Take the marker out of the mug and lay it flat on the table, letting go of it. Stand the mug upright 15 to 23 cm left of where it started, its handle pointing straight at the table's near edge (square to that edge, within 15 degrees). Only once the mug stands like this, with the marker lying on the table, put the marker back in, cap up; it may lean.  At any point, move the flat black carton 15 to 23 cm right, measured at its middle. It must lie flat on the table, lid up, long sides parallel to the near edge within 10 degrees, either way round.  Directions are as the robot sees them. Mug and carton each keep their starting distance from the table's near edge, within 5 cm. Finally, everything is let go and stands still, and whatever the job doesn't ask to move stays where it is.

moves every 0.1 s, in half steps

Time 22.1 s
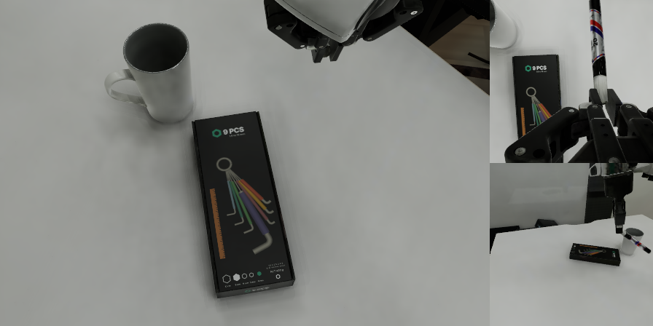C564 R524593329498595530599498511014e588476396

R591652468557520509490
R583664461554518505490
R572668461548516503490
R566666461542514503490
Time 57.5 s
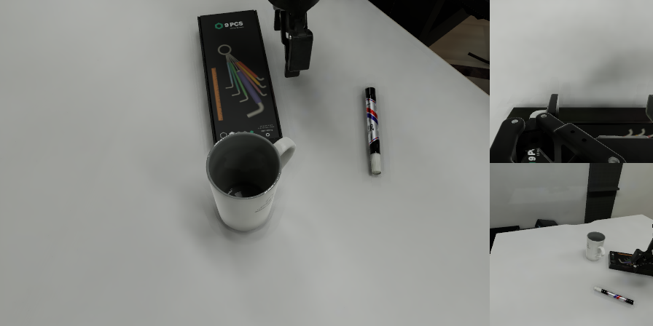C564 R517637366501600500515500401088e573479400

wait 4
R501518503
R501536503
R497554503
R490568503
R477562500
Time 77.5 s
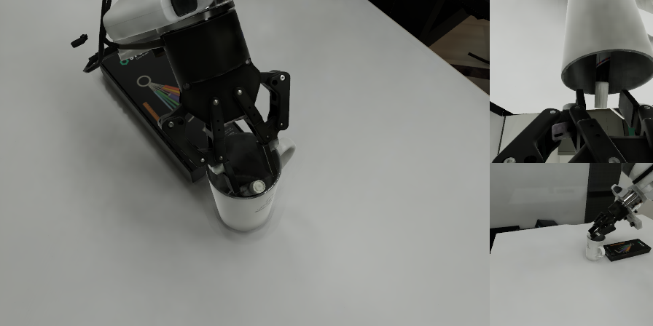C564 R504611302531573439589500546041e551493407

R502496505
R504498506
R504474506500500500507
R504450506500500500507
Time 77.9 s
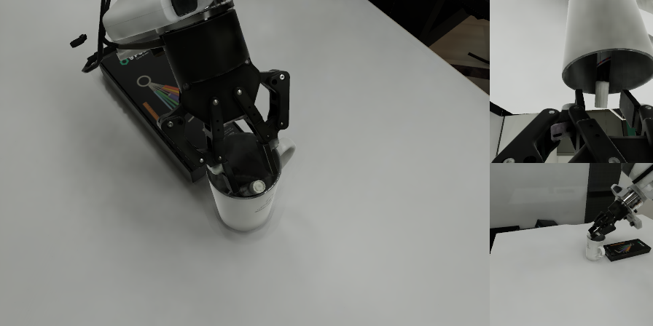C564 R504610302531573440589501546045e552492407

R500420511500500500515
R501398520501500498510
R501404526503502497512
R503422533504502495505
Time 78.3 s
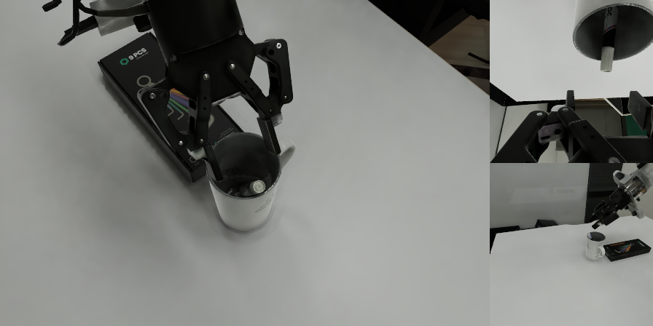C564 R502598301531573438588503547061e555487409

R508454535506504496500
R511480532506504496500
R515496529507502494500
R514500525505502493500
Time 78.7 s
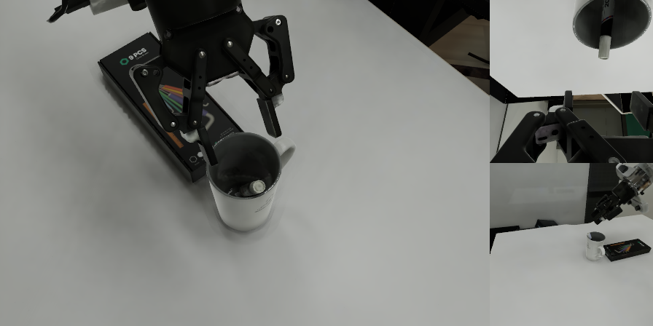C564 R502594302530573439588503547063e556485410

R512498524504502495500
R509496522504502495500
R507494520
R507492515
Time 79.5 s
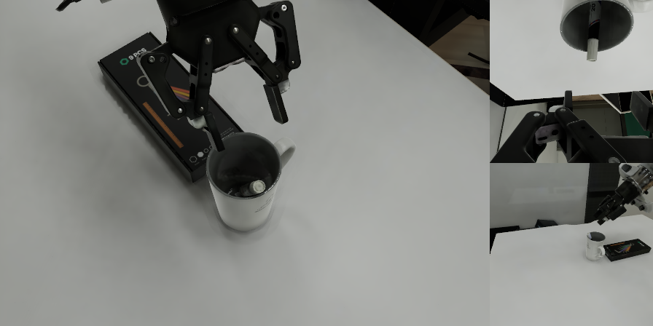C564 R503594305532573440589500546063e558483412

R499504497
R499504497
R499504497
R498502495
R498502495
R498502495
R498502495
R498502495
R498502495
R497502497
R498502495
R498502495
R497502497
R497502497
R497502497
R497502497
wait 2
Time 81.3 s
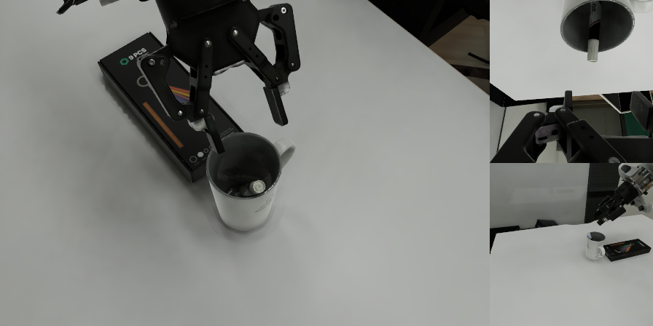C564 R503594305532573440589500546063e557483411

hold
hold
hold
hold
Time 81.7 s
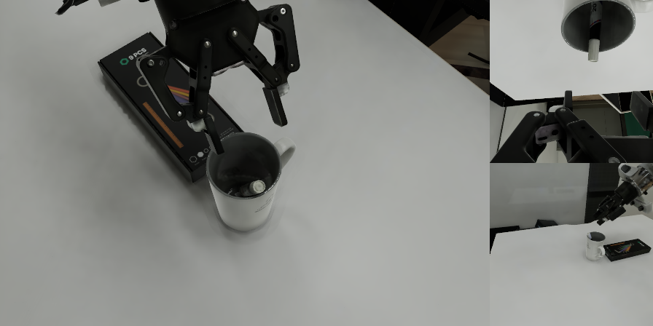C564 R503594305532573440589500546063e557483411

hold
hold
hold
hold
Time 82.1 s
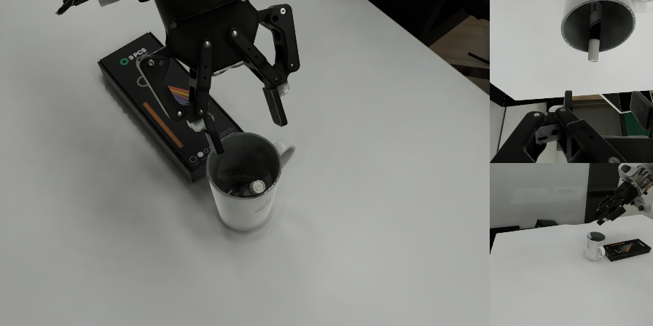C564 R503594305532573440589500546063e557483411

done
